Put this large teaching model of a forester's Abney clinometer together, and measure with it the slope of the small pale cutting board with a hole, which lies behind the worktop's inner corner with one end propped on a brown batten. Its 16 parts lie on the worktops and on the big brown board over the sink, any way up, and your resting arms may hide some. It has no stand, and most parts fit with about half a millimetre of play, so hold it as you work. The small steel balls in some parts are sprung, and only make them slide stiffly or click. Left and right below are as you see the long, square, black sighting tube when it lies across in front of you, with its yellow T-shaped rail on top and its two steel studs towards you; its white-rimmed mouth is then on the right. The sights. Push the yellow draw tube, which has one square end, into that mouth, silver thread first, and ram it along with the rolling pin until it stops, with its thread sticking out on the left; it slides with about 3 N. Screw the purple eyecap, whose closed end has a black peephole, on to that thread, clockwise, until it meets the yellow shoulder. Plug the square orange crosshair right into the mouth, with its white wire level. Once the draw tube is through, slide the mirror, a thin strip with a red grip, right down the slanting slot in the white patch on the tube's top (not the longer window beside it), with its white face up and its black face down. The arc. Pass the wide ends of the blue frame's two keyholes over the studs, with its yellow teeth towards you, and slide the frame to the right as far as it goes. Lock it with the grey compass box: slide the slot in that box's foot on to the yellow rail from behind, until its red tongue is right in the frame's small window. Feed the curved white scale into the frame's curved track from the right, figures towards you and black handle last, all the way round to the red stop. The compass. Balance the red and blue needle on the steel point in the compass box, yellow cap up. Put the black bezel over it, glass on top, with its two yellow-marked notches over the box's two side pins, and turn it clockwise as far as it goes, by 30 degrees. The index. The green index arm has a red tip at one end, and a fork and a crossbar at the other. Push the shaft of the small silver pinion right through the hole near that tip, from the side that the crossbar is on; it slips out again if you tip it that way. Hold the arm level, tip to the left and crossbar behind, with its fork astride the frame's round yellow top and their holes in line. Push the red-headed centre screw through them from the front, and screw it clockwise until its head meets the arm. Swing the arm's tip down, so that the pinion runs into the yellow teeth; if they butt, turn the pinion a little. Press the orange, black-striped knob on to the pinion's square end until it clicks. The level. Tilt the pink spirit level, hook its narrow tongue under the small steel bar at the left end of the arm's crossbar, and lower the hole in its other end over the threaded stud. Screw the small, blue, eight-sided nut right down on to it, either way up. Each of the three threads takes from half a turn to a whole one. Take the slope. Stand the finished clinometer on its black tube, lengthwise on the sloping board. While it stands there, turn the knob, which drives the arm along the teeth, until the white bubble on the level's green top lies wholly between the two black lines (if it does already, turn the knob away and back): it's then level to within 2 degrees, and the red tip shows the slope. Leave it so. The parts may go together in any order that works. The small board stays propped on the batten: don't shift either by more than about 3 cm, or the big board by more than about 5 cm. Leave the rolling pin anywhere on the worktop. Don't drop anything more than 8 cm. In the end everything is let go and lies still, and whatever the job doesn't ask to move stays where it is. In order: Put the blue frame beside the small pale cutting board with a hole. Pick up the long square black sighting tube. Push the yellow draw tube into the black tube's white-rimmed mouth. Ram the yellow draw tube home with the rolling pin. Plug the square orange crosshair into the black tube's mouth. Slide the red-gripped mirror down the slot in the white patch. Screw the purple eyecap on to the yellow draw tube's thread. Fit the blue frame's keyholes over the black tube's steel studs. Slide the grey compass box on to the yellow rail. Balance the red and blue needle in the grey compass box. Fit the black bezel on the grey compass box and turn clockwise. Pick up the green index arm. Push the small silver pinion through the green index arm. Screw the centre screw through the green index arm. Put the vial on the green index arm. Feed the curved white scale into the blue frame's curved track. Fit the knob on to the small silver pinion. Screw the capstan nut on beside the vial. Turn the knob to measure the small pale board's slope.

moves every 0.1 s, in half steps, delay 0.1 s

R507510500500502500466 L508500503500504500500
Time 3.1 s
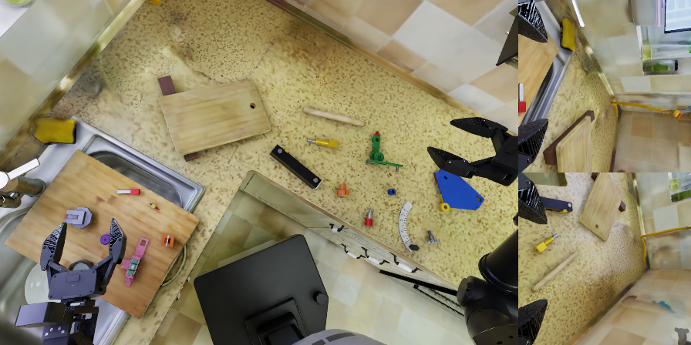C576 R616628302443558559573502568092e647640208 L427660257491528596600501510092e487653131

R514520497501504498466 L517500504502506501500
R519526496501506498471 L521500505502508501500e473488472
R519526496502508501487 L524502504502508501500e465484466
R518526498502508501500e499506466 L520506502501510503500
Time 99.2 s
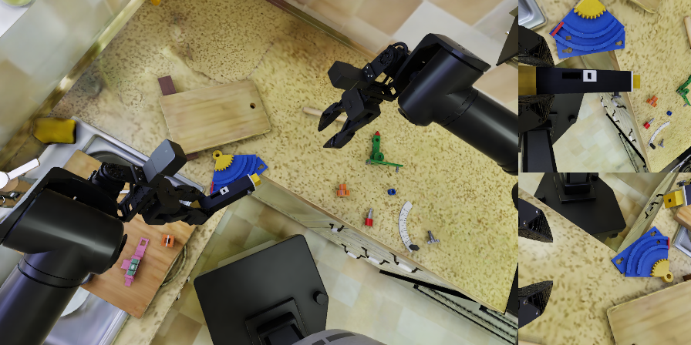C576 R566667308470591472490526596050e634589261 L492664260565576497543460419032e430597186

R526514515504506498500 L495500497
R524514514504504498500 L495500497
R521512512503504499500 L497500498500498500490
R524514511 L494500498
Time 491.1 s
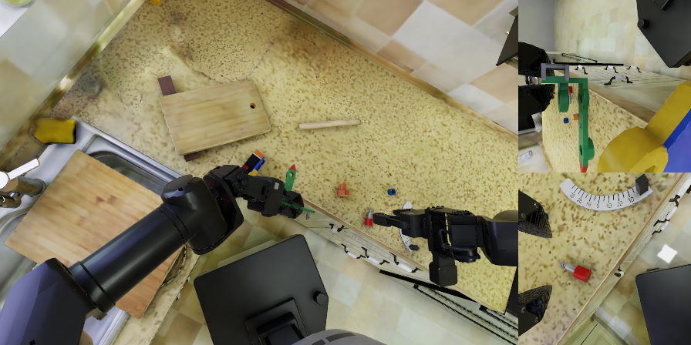C576 R619686258499598520401501486062e677579204 L551670260575564484526494596006e450594211

R529500486501500496500
R527498485
R527498485502500497500
R528498488503500495500
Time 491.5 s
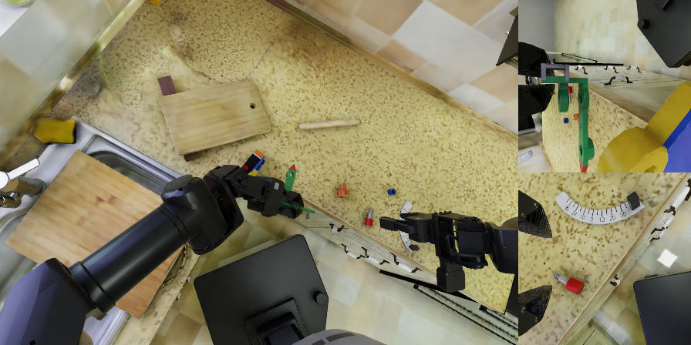C576 R625685256501598521401504486062e678577199 L551670260575564484526494596006e450594211

R526500484
R525500485499500497500
R527498485501500496500
R525498485
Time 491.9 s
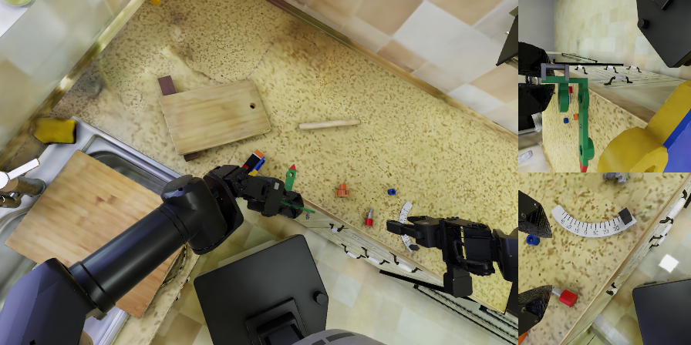C576 R630685253504597523401507486062e678575193 L551670260575564484526494596006e450594211

R526498484501500496500
R529498483
R527500482499500494500
R529500483
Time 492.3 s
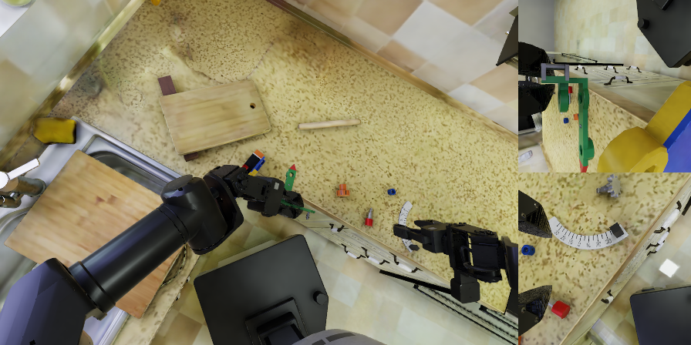C576 R635685250506597523401509486062e678573188 L551670260575564484526494596006e450594211

R526498484501500496500
R525498485
R523498484499500494500
R526500484499502494500
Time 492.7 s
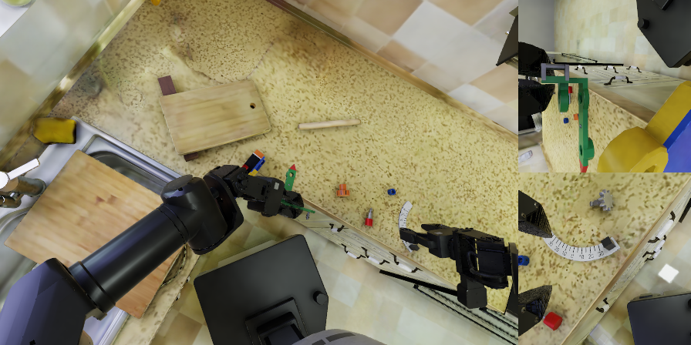C576 R640685247509597523402512486062e677572184 L551670260575564484526494596006e450594211

R527498485499500494500
R527498482499500494500
R526498484
R527498482499502494500
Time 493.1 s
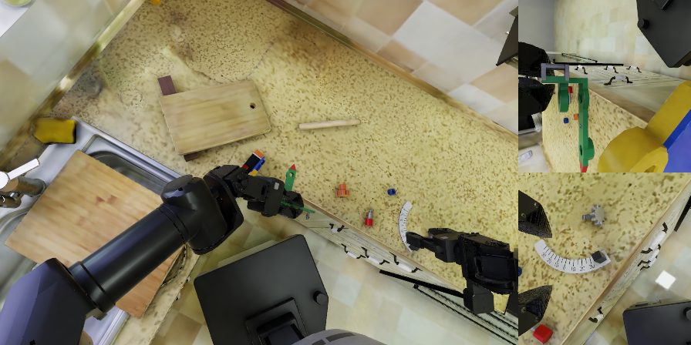C576 R645684244513597523402516487062e677570181 L551670260575564484526494596006e450594211

R530498482499502494500e495482487
R523500484499500494500
R525500485
R525500485499502494500
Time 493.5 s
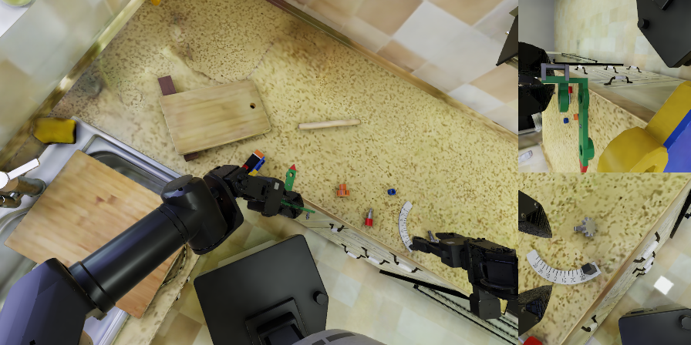C576 R650684241516596522403519487062e676567178 L551670260575564484526494596006e450594211

R527500482499502494500
R523502484498500496500
R523502484498500496500
R521502488498502496500
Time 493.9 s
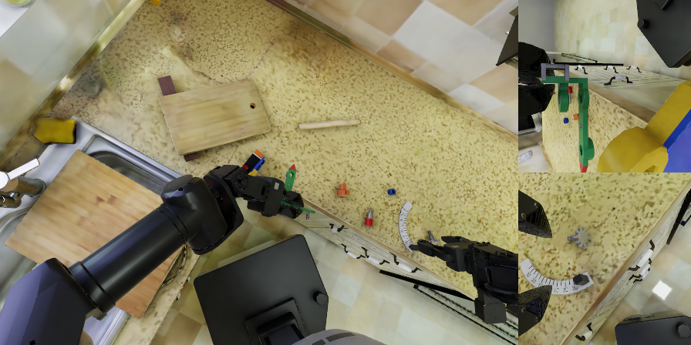C576 R655684239519596522403522488062e675566175 L551670260575564484526494596006e450594211

R519500486
R517500490499502497500
R517500490499500494500
R514502490
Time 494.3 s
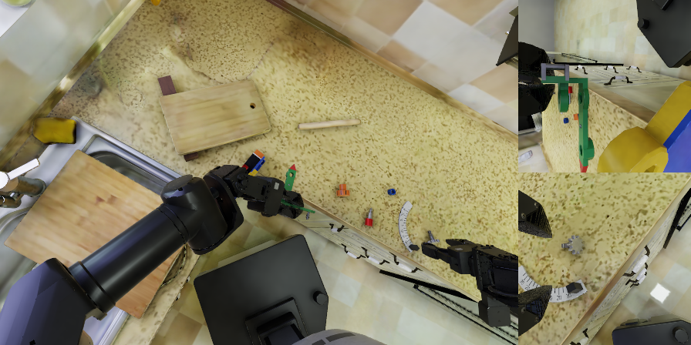C576 R658685237521595521404524488062e674565173 L551670260575564484526494596006e450594211

R510500492
R510500492
R512502494499502497500
R512502494
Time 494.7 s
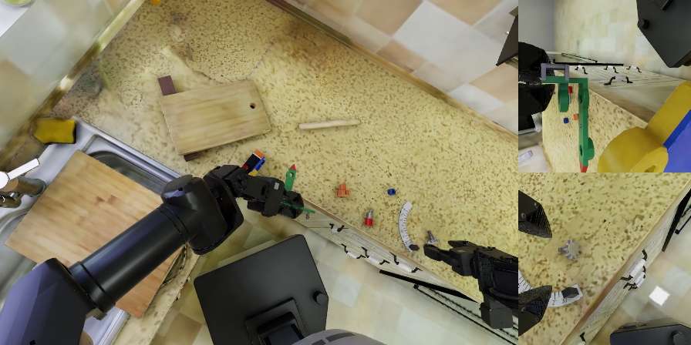C576 R660685235523595521404526488062e674564172 L551670260575564484526494596006e450594211

R509502494
R508500496
R509500494499500497500
R509502494
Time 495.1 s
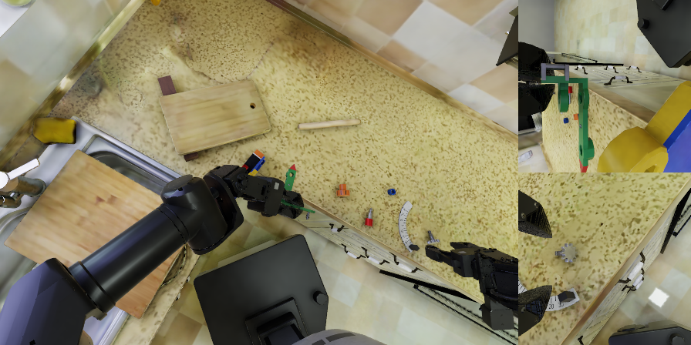C576 R661685235524595521404526489062e674564172 L551670260575564484526494596006e450594211

R508502496
R508500496
R508500496
R509500494499502497500
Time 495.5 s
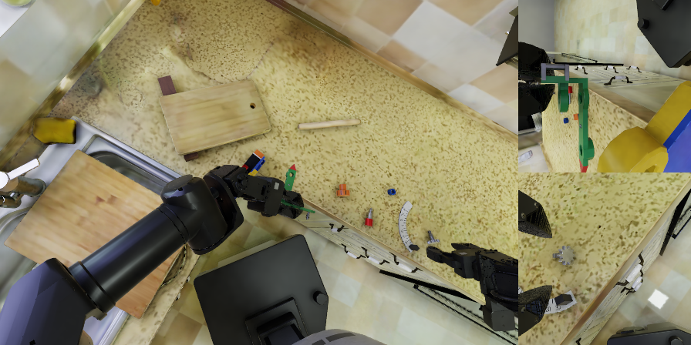C576 R663685234524595521404527488062e673564171 L551670260575564484526494596006e450594211

R509502494
R508502496
R507500497
R504500498
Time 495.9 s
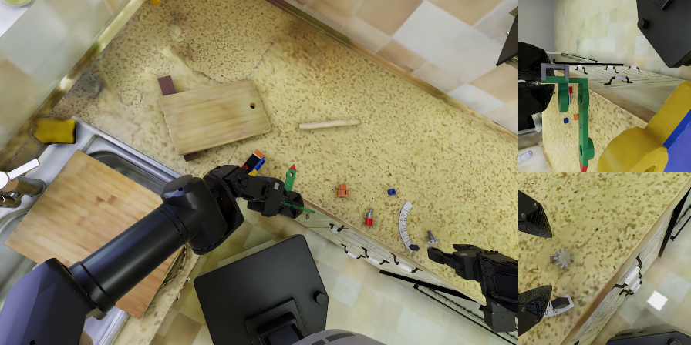C576 R664685233525595520405528489062e673564171 L551670260575564484526494596006e450594211

hold
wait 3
R506510502499500497492
R509518504499500497492
R507522507498498499494
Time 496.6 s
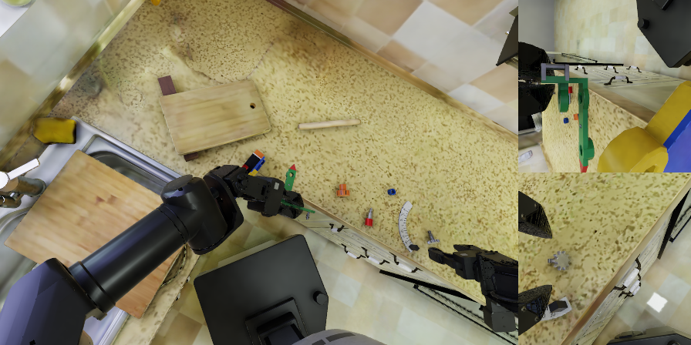C576 R665687233527594520405529489059e673564172 L551670260575564484526494596006e450594211

R505520506
R503518507
R502516504
R503516507
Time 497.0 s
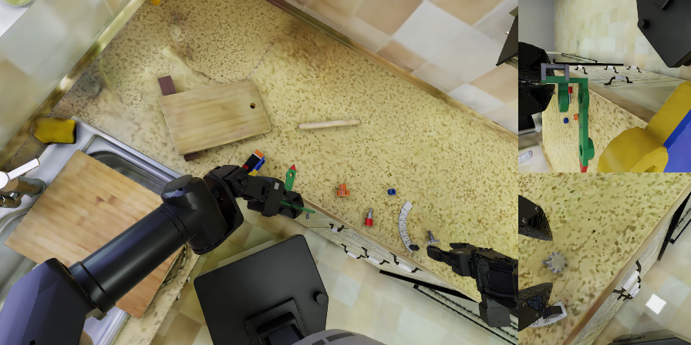C576 R667691234527594519405530488055e675566175 L551670260575564484526494596006e450594211

R503514507
R501514506
R502512504
R501510503
